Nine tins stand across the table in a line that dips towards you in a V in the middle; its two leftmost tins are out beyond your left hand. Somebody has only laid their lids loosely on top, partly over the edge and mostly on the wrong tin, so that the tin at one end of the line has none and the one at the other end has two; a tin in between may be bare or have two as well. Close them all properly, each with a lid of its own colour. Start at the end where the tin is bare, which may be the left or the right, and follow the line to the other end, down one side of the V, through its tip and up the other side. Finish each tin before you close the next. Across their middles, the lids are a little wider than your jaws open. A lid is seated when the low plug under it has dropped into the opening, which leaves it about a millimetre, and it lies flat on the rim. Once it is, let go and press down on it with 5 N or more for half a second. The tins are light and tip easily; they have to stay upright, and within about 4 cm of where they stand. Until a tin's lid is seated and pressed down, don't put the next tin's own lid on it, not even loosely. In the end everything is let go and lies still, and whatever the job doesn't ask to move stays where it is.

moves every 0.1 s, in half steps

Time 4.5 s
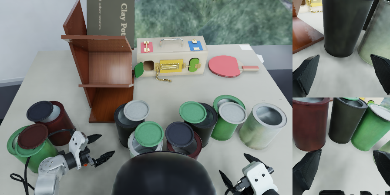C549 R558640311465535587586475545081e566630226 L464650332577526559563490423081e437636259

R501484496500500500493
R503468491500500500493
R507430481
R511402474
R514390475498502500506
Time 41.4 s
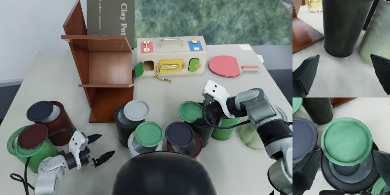C549 R538631348437571533548502588080e567596287 L464650332577526559563490423081e437636259

R496508503
R496508501
R498508500498502500495
R496506501498500500495
R496504501
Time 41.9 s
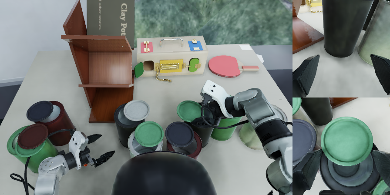C549 R537632349437570533548502588080e567596287 L464650332577526559563490423081e437636259

R498500500
R502492500
R502484500498500498506
R502480500
R504482497
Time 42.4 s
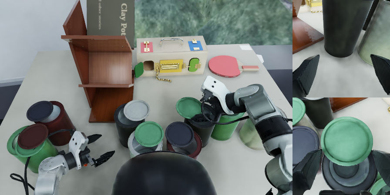C549 R536628349436569533548502588080e566594288 L464650332577526559563490423081e437636259

R504494497
R506502497
R506506499
R506506499
R506506499
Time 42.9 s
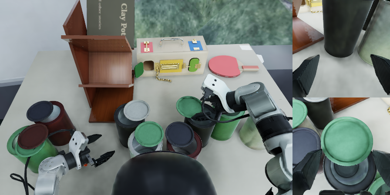C549 R536626349436569533548503588080e566593288 L464650332577526559563490423081e437636259

R504506499
R504504499
hold
hold
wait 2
R508498499500506500500
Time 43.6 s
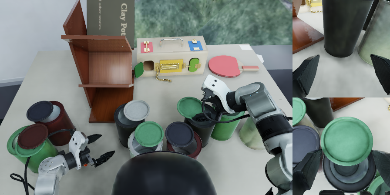C549 R537627349437571533549503587080e566593288 L464650332577526559563490423081e437636259

R518496499502512500500
R542492498502524500500
R554490496500532502500
R568490496500538502500
R570492494501540504500
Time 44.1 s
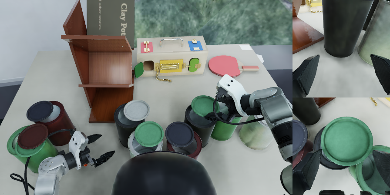C549 R548626348446572544564501577080e571592283 L464650332577526559563490423081e437636259

R574496495501542504500
R570498495501542504500
R544498496501528504500
R538500497501524504500
R536502498500522502500
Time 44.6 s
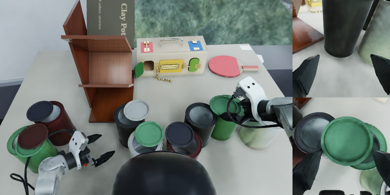C549 R562626347461572558583501556079e575592277 L464650332577526559563490423081e437636259

R542504496500524502500
R530502499500518502500
R522506500500514502500
R520508500500512502500
R520508498500510502500
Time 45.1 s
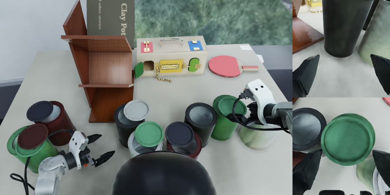C549 R568628347468572561589501546079e576592275 L464650332577526559563490423081e437636259

R518504501502510502500
R511506502502506502500
R503510504
R501508504
R499506504
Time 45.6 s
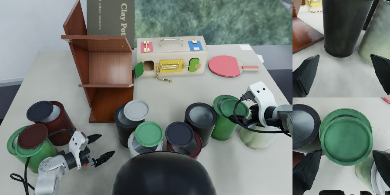C549 R570630347470572562590501543079e577593275 L464650332577526559563490423081e437636259

R499504504
R498504502
hold
hold
hold
